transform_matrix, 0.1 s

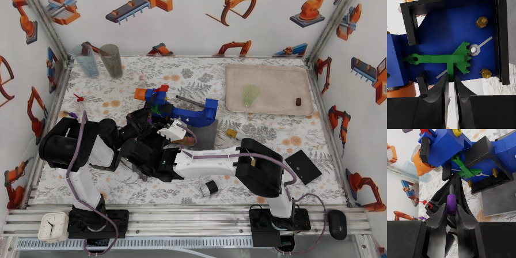R 278 132 182, 98 -2 -19, -15 -69 -71, 11. L 373 154 124, 65 -76 -8, 2 12 -99, 7. Camera -172 7 954, 49 -2 -87, -1 -100 2
right matrix: 0.118 -0.147 0.982 0.278 -0.724 -0.689 -0.016 0.132 0.679 -0.709 -0.188 0.182; gripper: 0.011
left matrix: -0.762 0.022 0.647 0.373 -0.640 0.121 -0.759 0.154 -0.095 -0.992 -0.078 0.124; gripper: 0.007

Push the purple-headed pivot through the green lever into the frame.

right gripper: 0.000
left matrix: -0.767 0.028 0.642 0.373 -0.634 0.122 -0.763 0.154 -0.100 -0.992 -0.076 0.128; gripper: 0.000
